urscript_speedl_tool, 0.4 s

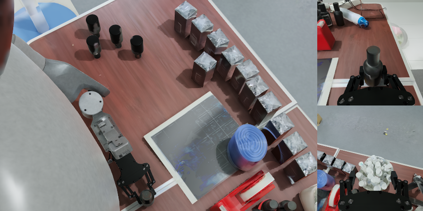R 366 659 62, 54 57 62, 74 2 -67, 69. L -34 931 145, 52 26 -81, -84 0 -54, 32. Camera 974, 0 93 38, 100 0 0

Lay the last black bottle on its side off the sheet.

speedl(in_tool([0.000, 0.000, 0.000, 0.00, 0.00, 0.00]), a=5) # right
rq_move(0) # right
speedl(in_tool([0.026, 0.000, -0.008, 0.04, 0.00, -0.01]), a=5) # left
rq_move(255) # left
